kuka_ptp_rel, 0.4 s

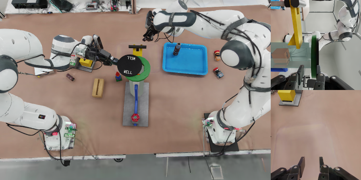R joints 28 26 7 -105 42 148 -78, 568 -61 178, 8 53 -84, 99 -16 0, 30. L joints -14 -2 -8 -144 -89 89 53, 281 115 339, -40 -92 0, 0 0 100, 26. Camera -194 11 1120, 37 1 -93, -3 -100 -2

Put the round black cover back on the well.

R: GRIP(30.3)
L: PTP_REL {A1 -1.71, A2 0.02, A3 -0.20, A4 0.03, A5 -1.54, A6 1.14, A7 -0.02}
L: GRIP(25.9)
